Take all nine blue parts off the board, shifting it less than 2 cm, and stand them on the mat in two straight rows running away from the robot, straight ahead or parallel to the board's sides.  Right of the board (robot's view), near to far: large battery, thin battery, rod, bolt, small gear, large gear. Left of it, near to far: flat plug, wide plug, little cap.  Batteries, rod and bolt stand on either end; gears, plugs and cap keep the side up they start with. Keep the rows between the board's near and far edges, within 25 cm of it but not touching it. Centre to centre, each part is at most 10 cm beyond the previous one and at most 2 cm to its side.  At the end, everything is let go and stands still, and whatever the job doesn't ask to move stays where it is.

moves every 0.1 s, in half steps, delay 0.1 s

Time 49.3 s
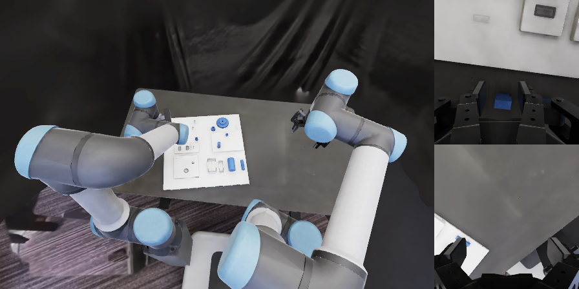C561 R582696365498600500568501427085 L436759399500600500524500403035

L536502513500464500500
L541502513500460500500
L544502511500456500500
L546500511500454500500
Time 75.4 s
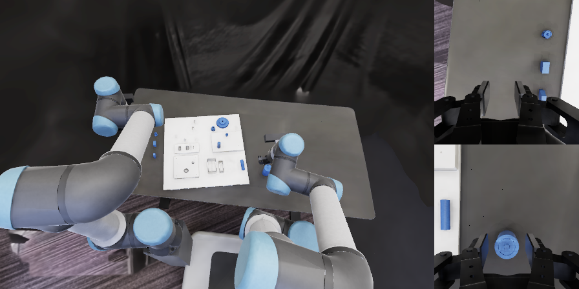C561 R560747365497597524599501511041 L409737395500600500600500509028

hold
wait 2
R496500503
R492506507
R488512514505500498500
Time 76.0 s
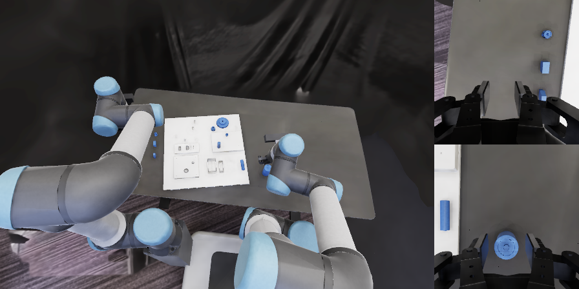C561 R560747365497597525599500511041 L409737395500600500600500509028

R482518520508500498500
R476522523513500498500
R469526524513500498500
R462530523514498499500
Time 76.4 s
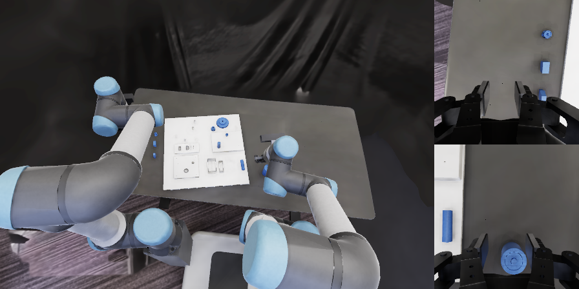C561 R556750369498595531599499511041 L409737395500600500600500509028

R457530520516498500500
R453530515518498501500
R450526509520500502500
R448524504517500502500
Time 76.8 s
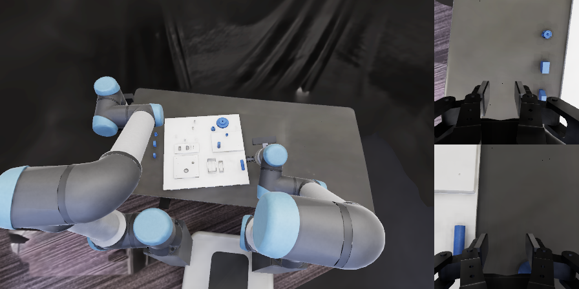C561 R549755373498591541599497512041 L409737395500600500600500509028

R447520496516500504500
R449516493516498504500
R454512489516498504500
R459510487513498505500
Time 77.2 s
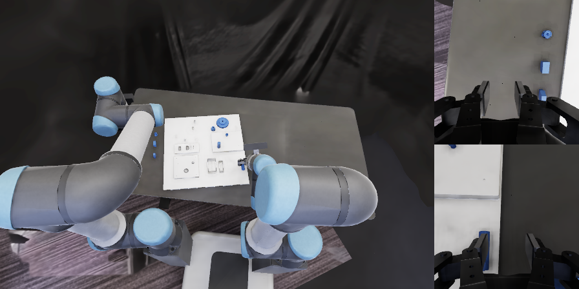C561 R540758373496586551599498512041 L409737395500600500600500509028

R466508486511500506500
R474504488507500504500
R484502491
R493502496
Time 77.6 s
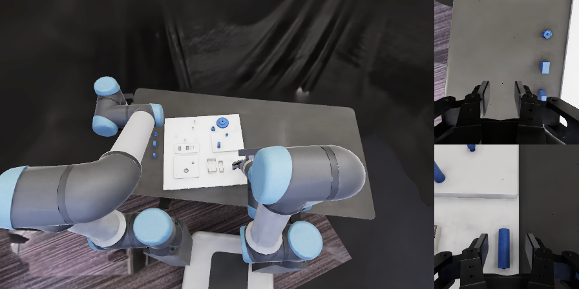C561 R534758371493582556599500512041 L409737395500600500600500509028

R498504499
hold
hold
hold
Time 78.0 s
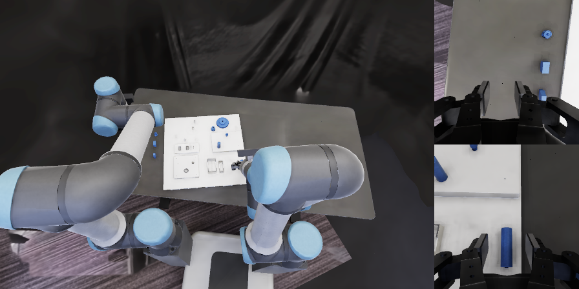C561 R533759370493582556599500512041 L409737395500600500600500509028

hold
R499508502502500501488
R499516502502502501488
R499522502500502500489
R499524502
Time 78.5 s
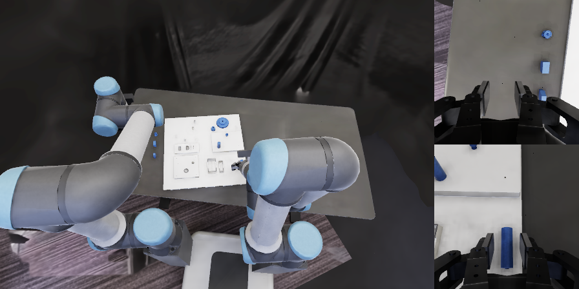C561 R533760370493582557599500512029 L409737395500600500600500509028

R501520503
R499518502
R501512503
R499510502
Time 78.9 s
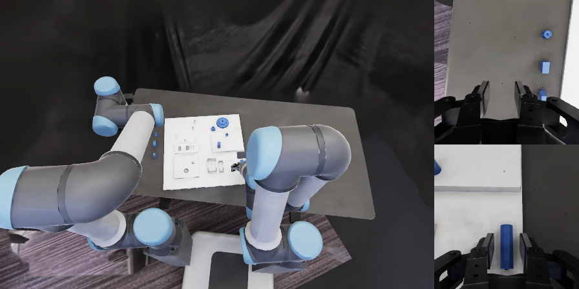C561 R533764371493582557599500512029 L409737395500600500600500509028

R501504503
hold
hold
hold
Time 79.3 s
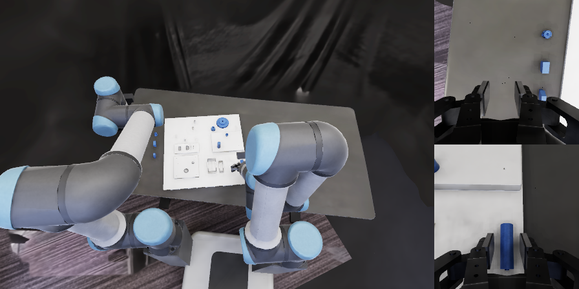C561 R533765371493582557599500512029 L409737395500600500600500509028

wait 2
R500500500502500501472
R500500500500500500472
R500500500500500500474
R501500498500500500487
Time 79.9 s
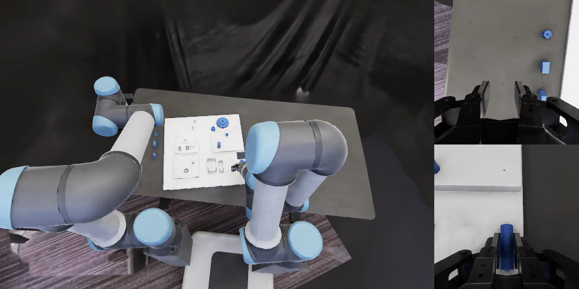C561 R533765371493582557599500512014 L409737395500600500600500509028

R501500498500500500486
R499500497500500500486
R498488499494500499490
R500478500489500499490
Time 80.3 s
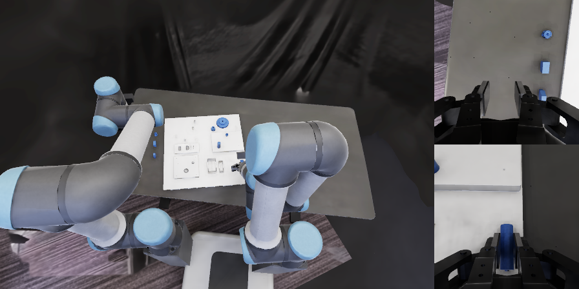C561 R533765371493582556599500512014 L409737395500600500600500509028

R501468498474500497490
R501468498463500496490
R499464497457500495490
R498464499457498495490
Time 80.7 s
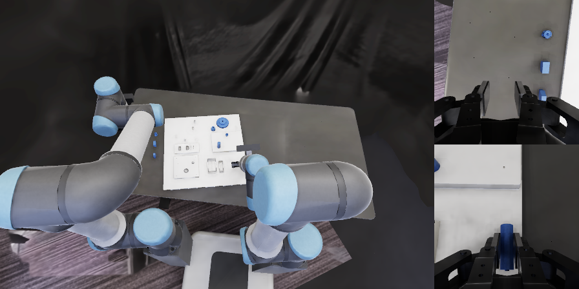C561 R533760370495591541599500511014 L409737395500600500600500509028

R499464497457498495490
R500464500457500495490
R500476500472500496490
R499488502489500499490
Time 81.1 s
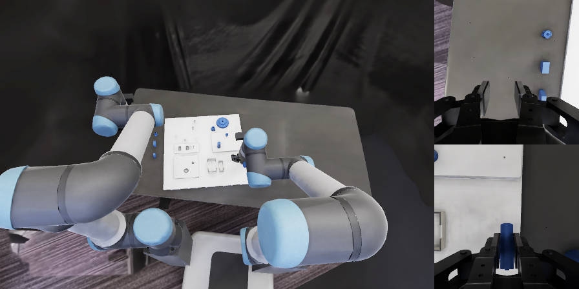C561 R533755370498599515599500512014 L409737395500600500600500509028

hold
hold
hold
hold
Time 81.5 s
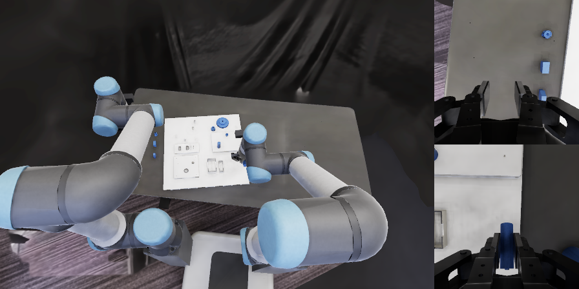C561 R533754370498599513599500512014 L409737395500600500600500509028

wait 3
R511500504488500498490
R522500505474500497490
R523500508472500496490
R524502506472502496490
R527502508470502497490
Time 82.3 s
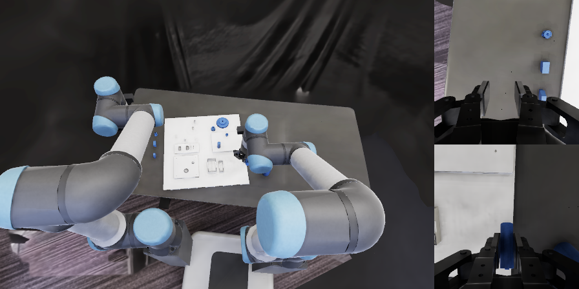C561 R536754370500600500599500512014 L409737395500600500600500509028

R525502509472502496490
R525502509471500498490
R527504510470500497490
R525504509471500498490
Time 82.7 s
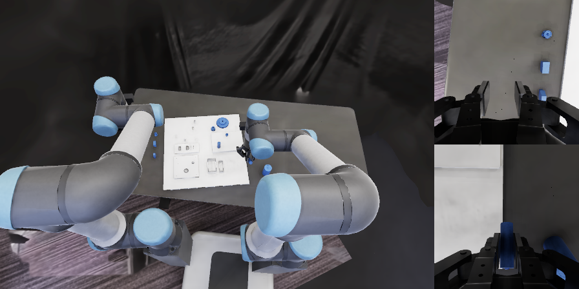C561 R540754372501598482599501511014 L409737395500600500600500509028

R525506509472500496490
R527506508471500495490
R527504510472502496490
R526506507472502496490
